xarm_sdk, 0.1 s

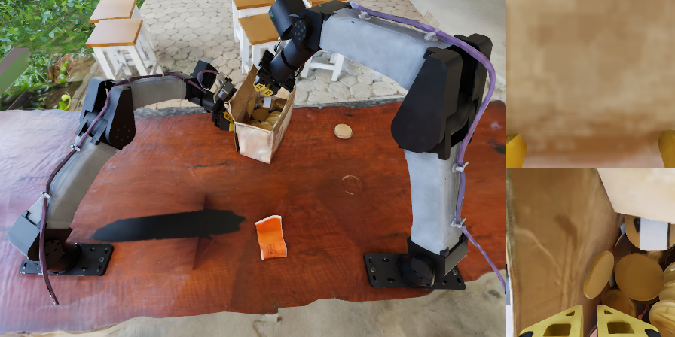R 432 -53 164, 28 51 -82, -12 -82 -55, 4. L 434 2 64, -36 -92 -16, -93 36 1, 81. Camera -91 -58 552, 55 4 -84, 4 -100 -2
right.set_servo_cartesian([431.6, -53.0, 163.8, -145.9, -9.6, -14.7])
right.set_gripper_position(41)
left.set_servo_cartesian([433.7, 2.4, 63.7, 177.3, -81.0, -108.6])
left.set_gripper_position(743)

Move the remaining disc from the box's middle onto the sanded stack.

right.set_servo_cartesian([431.1, -52.6, 159.4, -147.7, -17.1, -2.7])
right.set_gripper_position(107)
left.set_servo_cartesian([433.9, 2.4, 63.4, 177.4, -80.9, -108.6])
left.set_gripper_position(749)
